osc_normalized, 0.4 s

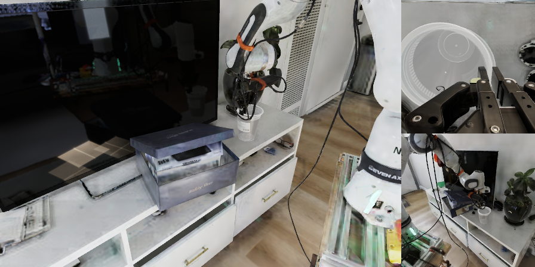R 506 -341 153, 1 0 -100, 32 95 0, 11. Camera 124 688 686, 43 -74 -51, -86 -50 0

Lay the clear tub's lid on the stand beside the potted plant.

[0.002, 0.001, 0.002, 0.000, 0.000, 0.000, 1.00]
